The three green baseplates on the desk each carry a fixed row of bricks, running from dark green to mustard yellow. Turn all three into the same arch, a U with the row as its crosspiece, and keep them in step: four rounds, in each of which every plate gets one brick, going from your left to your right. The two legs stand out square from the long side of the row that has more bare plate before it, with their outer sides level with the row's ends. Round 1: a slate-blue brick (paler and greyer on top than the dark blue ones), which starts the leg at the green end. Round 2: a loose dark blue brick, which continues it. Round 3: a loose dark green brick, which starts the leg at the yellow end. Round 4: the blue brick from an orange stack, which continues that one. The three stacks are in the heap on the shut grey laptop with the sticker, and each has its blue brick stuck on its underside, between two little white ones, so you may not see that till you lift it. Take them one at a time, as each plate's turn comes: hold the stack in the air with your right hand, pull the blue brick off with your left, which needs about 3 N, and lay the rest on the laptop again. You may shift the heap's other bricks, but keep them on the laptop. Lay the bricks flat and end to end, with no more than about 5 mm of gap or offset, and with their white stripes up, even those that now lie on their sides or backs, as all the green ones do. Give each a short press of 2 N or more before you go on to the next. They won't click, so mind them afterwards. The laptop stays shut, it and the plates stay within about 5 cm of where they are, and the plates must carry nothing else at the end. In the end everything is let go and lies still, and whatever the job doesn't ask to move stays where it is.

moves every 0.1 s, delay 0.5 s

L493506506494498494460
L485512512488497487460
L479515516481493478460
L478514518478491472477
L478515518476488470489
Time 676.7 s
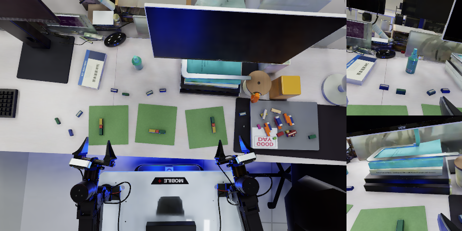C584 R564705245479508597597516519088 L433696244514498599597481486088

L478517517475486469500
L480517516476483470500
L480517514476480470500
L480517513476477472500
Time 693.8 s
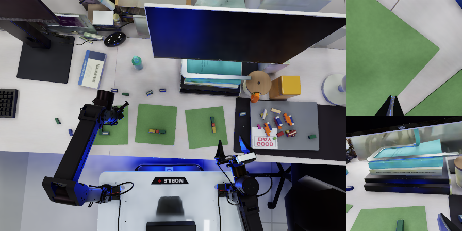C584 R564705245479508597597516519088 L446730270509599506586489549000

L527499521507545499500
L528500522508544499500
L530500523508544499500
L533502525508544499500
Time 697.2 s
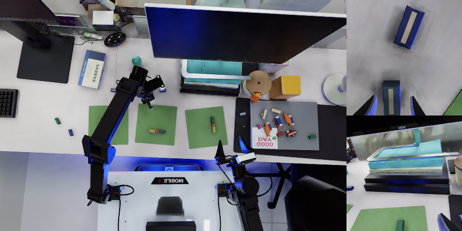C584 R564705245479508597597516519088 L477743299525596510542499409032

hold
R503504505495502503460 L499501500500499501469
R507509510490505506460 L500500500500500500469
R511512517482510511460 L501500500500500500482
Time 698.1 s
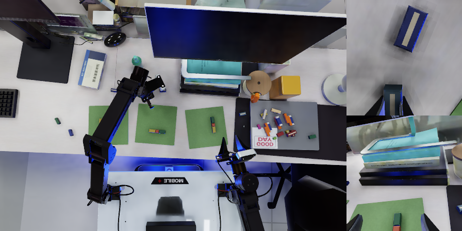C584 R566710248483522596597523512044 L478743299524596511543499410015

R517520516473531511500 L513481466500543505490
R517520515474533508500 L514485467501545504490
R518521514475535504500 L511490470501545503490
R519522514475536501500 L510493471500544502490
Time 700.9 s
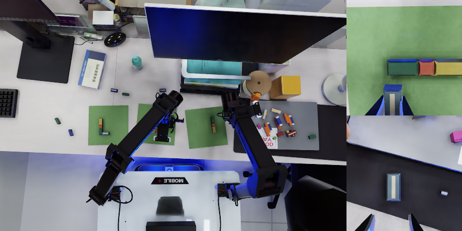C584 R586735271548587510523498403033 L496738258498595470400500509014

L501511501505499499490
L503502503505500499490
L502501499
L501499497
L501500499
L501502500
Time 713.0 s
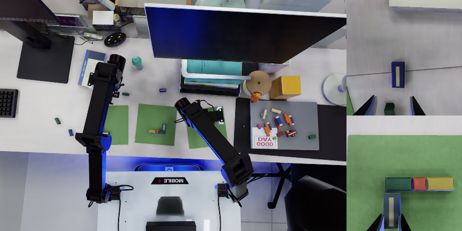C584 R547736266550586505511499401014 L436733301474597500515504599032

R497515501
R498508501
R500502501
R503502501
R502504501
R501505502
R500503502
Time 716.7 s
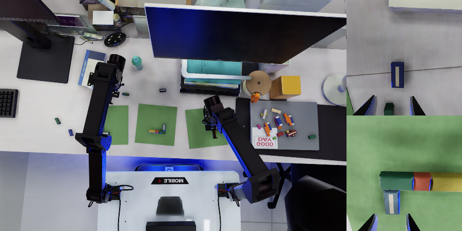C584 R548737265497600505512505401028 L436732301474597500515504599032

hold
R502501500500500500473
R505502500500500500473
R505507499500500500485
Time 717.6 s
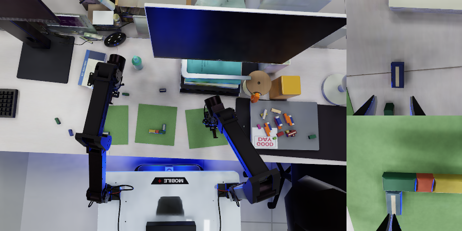C584 R549738266497600505512506401000 L436732301474597500515504599032

R502508496497500499500
R502508495
R502508495
R502508495
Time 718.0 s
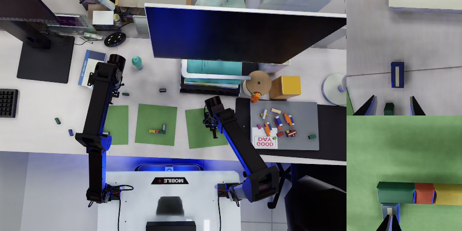C584 R549741265497600505512505401000 L436732301474597500515504599032

R501508495
R501508495
R502509495
R502508496
R502508496
R501508495
R501508495
R502508495 L499508500501500500500
R502508495497500499500 L497516500502500500500
R502508495 L495521503503500499500
R501508495 L495521505504500499500
R501508495 L496518505
R502508495 L498514504
R502508495 L499510503
R502508495 L499507501
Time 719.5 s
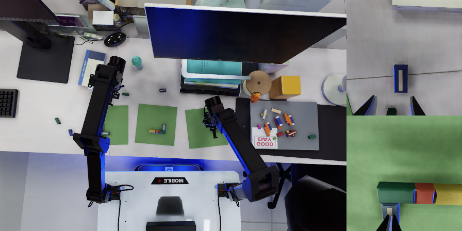C584 R549741265497600505513505401000 L435737300474597501514503599032

R502509495497500499500 L500504501
R501508495 L500502500
R501508495
R502508495
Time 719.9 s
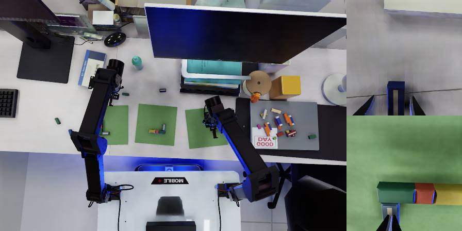C584 R549741265497600505513505401000 L434742301475597503514501599032

R502508495497500499500
R502509495
R502508495
R501508495
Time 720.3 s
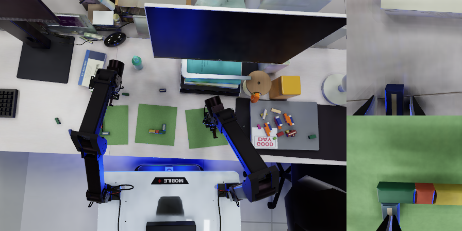C584 R549741265497600505513505401000 L433743301475597503514500599032

R501508495
R502508495
R502508496
R502508495
R502509495497500499500
R500503499499500500500 L500500500500500500469
R499498502501500500500 L500500500500500500469
R499493501 L500500500500500500482
R500488501 L500500500500500500487
R507478496501497500500 L501491497500500500487
R513472491502493500500 L502481494500499500487
R529470480507479498500 L502475475500497500490
R541472471510466495500 L503475456500496500490
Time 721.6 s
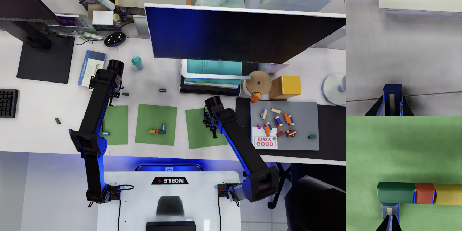C584 R549740266497600505513505401000 L434743302475597503514500599015

R545475470512459491500 L504484444500494500490
R543478474513457489500 L503492442502493500490
R541481475512457485500 L501500439502492500490
R540481476512457483500 L501501438502492500490
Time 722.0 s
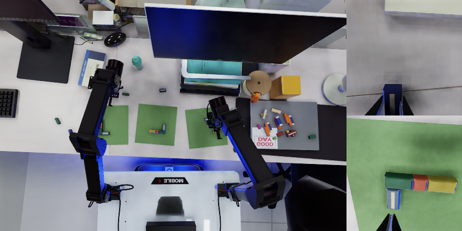C584 R552732264496600509520510402000 L433740300475597503514500599015

R543480475510458480500 L501505440502492500490
R545479473509459477500 L501508440502493501490
R537484475505468481500 L501511458501495501490
R529488480502476485500 L501512476501496500490
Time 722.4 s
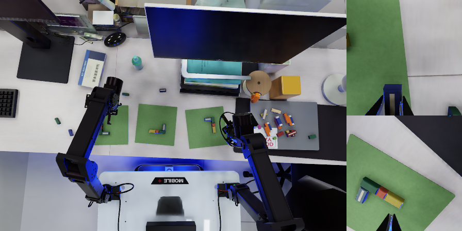C584 R570720251498597525567520429000 L434733273475597499507502600015

R514495490500486492500 L500509493502497500490
R504499496500493497500 L500504498
R499502500
R499502501
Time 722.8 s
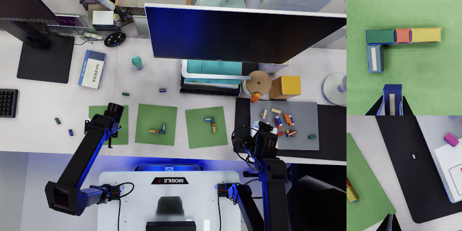C584 R587712242507592539595507468000 L434735250475597498500502600015

R499502501
R499501501
hold
hold
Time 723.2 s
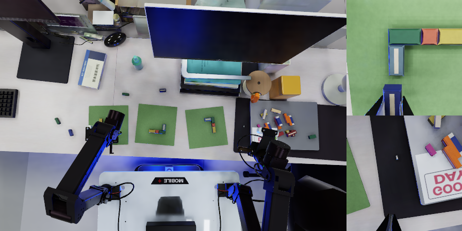C584 R591710239509591541598500479000 L434737249475597500498500600015

hold
hold
L499508501
L499515502
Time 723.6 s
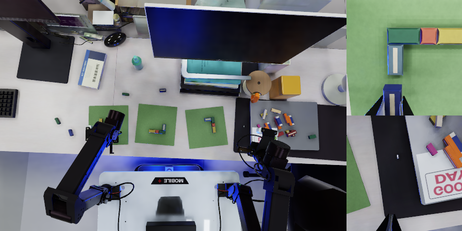C584 R590711239508591540598500480000 L434737249475597500497500600015

L498512502
L498504502
L497500501
L495501500
L495503501
L497504501
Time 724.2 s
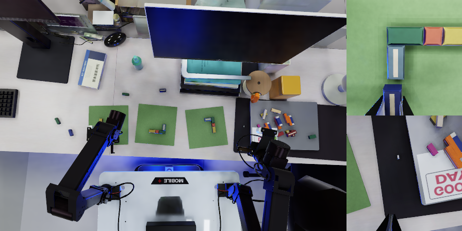C584 R590711239508591540598500480000 L434741249475597499497500600015

L499503501
hold
hold
hold
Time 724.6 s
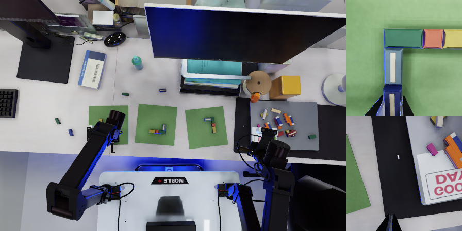C584 R590711239508591540598500480000 L433742249475597499496500600015

L499500500499500501515
L499500500499500501515
L499499501500500500512
hold
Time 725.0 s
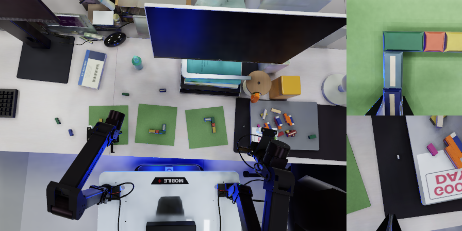C584 R590711239508591540598500480000 L433742249475597500497500600015

hold
hold
hold
L501490500
L501480500
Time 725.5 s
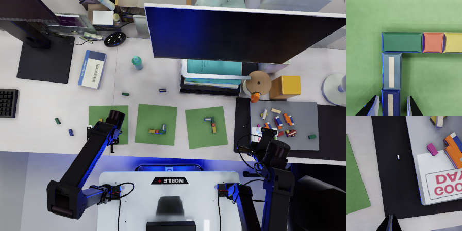C584 R590711239508591540598500480000 L433742249474597499497500600028

L500483499
L500493497
L500500497
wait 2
L500500497499500500473
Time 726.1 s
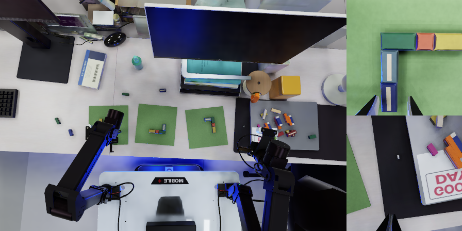C584 R590711239508591540598500480000 L433737250475597501497498600028

L500500496500500500473
L500506496500500500486
L500511498
L502514497499500499500
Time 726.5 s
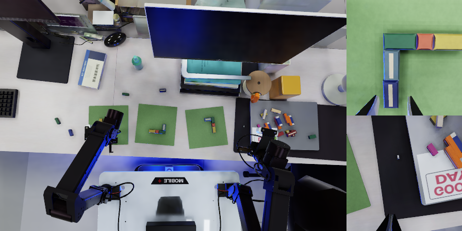C584 R590711239508591540598500480000 L433737250475597500497499600028

L504515495497500498500
L504510496497500498500
L503509496497500498500
L503508496
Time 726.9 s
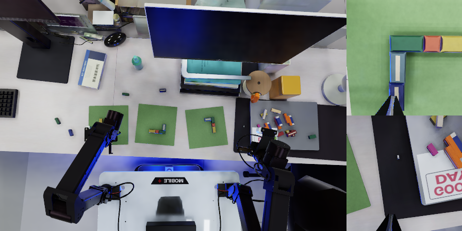C584 R590711239508591540598500480000 L432739248474597499497500600000

L503508496
L502504499500500499500
L500500502501500500500
L501494502
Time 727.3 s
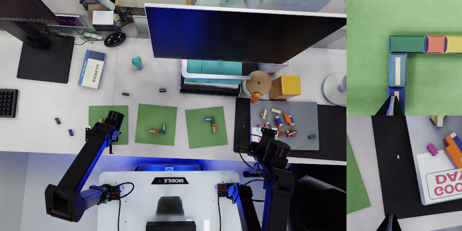C584 R590711239508591540598500480000 L433740248474597499497501600000

L501488501
L501490500
L500495499
hold
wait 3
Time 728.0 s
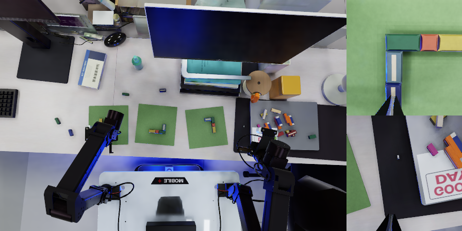C584 R590711239508591540598500480000 L433738249474597500497499600000

L493490500500498501540
L485480501501497502540
L463480502501493506538
L445485503500491510518
L434491504498488513506
L434494504497488514500
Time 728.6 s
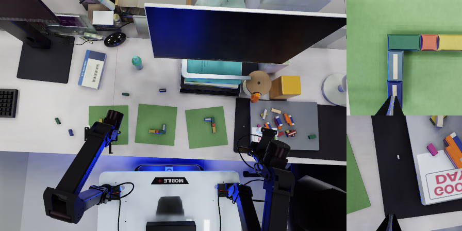C584 R590711239508591540598500480000 L432737249474597499496500600010

L435499503496488513500
L435501503496488513500
L448506502497491510500
L462511501498495507500
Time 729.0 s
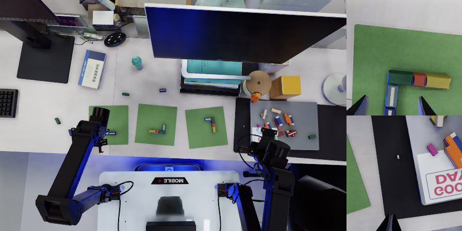C584 R590711239508591540598500480000 L415730250467594496484498599048

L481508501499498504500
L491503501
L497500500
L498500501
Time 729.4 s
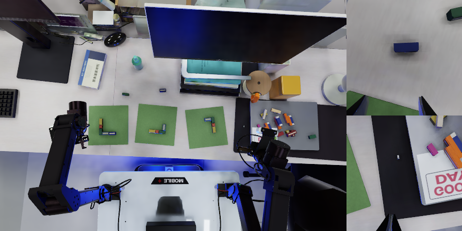C584 R590711239508591540598500480000 L392731251456588485467500595048

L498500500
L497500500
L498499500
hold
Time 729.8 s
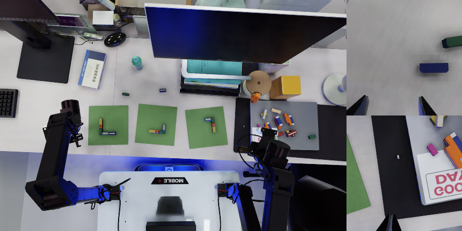C584 R590711239508591540598500480000 L388733251454587484466499594048

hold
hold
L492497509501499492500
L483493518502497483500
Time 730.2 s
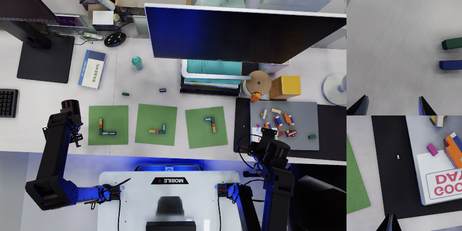C584 R590711239508591540598500480000 L388733251453587483466500594048

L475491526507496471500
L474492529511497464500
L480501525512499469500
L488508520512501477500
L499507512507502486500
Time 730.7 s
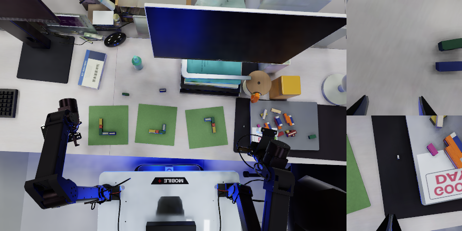C584 R590711239508591540598500480000 L386732253457589483465501594048

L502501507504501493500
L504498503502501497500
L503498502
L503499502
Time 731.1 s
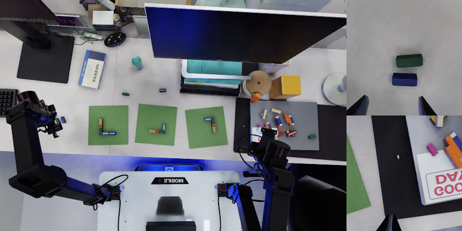C584 R590711239508591540598500480000 L374732264495600495460502592048

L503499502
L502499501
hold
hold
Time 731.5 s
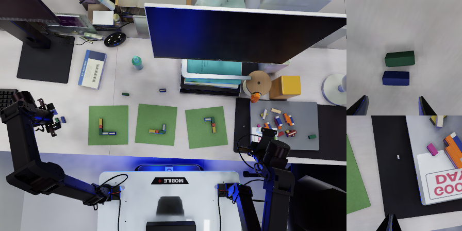C584 R590711239508591540598500480000 L374732265500600497461502592048

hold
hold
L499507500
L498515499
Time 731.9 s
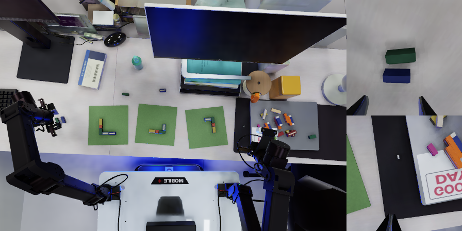C584 R590711239508591540598500480000 L375732265501600498461502592048

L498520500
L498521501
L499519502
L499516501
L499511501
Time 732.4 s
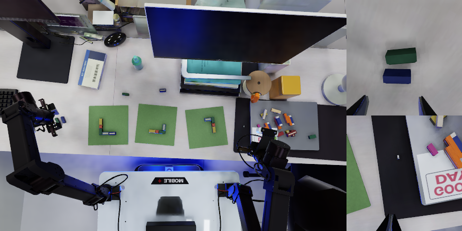C584 R590711239508591540598500480000 L375734265501600498461502592048

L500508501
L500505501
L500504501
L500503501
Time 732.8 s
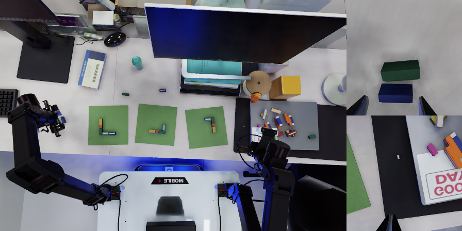C584 R590711239508591540598500480000 L374741265501600499461502592048

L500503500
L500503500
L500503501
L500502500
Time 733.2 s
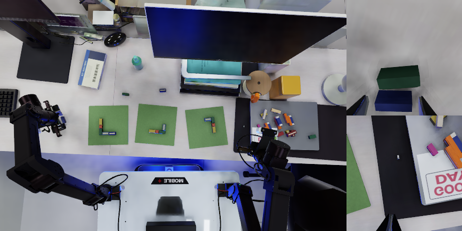C584 R590711239508591540598500480000 L374742265501600499461501592048

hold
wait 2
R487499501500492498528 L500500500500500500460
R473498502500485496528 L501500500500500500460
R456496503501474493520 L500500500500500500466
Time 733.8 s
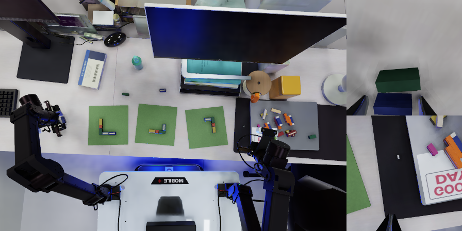C584 R590711239508591540598500480000 L374743265501600499461502592048

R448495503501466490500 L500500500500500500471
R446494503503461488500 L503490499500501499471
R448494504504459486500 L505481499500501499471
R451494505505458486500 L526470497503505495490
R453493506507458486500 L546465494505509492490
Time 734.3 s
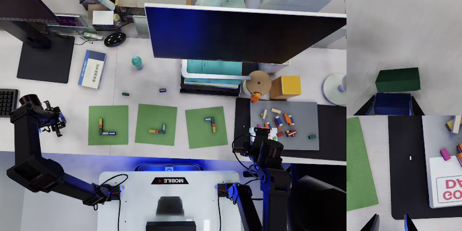C584 R580710240504591542600497499027 L374743265501600499461502592031

R455493505508457487500 L563471492506513488490
R454493505509457487500 L568480491506514486490
R454494506510457487500 L568485491506515484490
R454494506511456487500 L567485491506516483490
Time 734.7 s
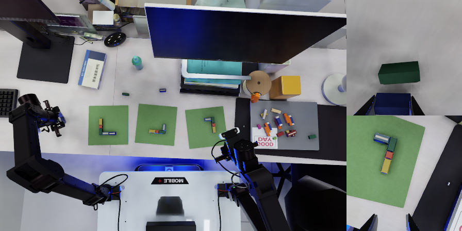C584 R561708241494589544588484544027 L376739265502600499462501592031

R454494506512456488500 L568486491506517482490
R453493505513456489500 L569486491505517481490
R451493504514456489500 L570485491504517480490
R449493504514456490500 L570485490503517480490
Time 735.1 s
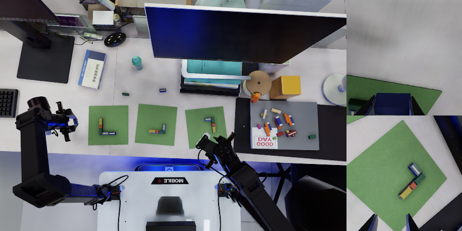C584 R541706242481587546543466583027 L401729261520598505479499598030

R447493504515456490500 L570485489502517480490
R445493504516456491500 L569485489501517480490
R440495505518456492500 L569484490500516480490
R436497506519456493500 L569484490499515481490
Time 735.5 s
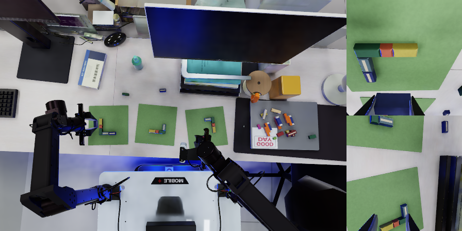C584 R524705244468584544488451586027 L426724259542590505500495600030

R446503506515465495500 L568485490498513483490
R458507507512474497500 L568484491498512484490
R478505504507486498500 L555486494498508487490
R490500501503493500500 L543489496498505490490
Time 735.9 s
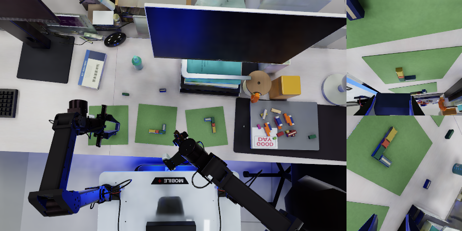C584 R506703245457582539446442562027 L449720255560580496518491598030

R497496500 L522493499498501495490
R499498500 L510495500499500497490
L502496501
L502497501
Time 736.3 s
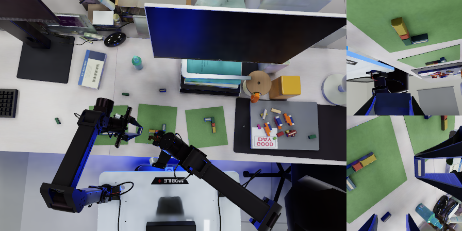C584 R487706248448579532424440524027 L477715250573565480535488593030

L502496501
L502497501
L501497501
hold
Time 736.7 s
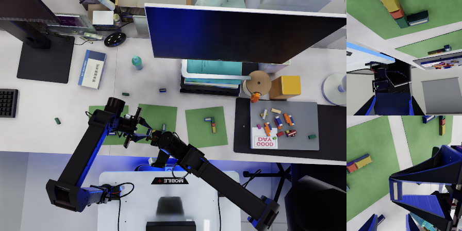C584 R486706248446578531424439522027 L482714250575563479536488592030

hold
hold
hold
R495505502501500500500
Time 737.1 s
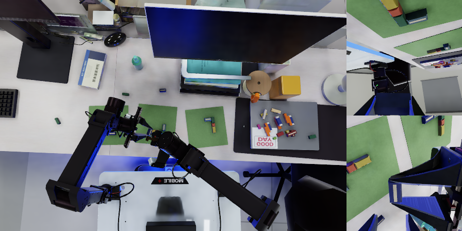C584 R486706248446578531424439522027 L482714250576562479536488592030

R490511504
R487517505502500500500
R488518506
R490514506
R492511506
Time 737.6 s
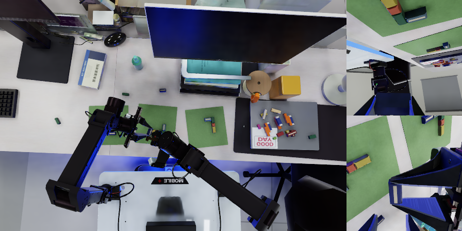C584 R486706248446578531424439522027 L482713250576562479536487593030

R495507504
R496505503
R498502502
R499501501
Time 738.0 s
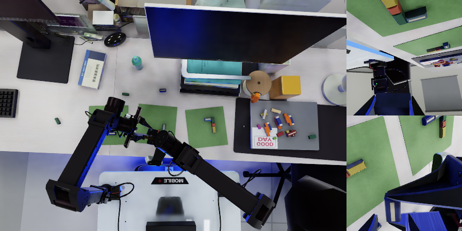C584 R481712250445577532424438520027 L482713250576562479536488593030

hold
hold
R499500501500500499473
R500500500500500500473
